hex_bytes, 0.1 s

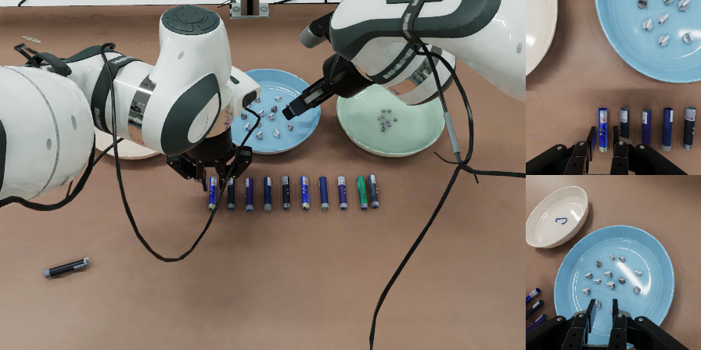R 61 798 673, -60 80 9, 56 34 75, 25. L -76 819 529, 2 100 1, 100 -2 0, 25. Camera 854, 1 83 55, 100 -1 0

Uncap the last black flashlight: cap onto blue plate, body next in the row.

8417BA7708377D783EB807E07CC7AE805804865B82
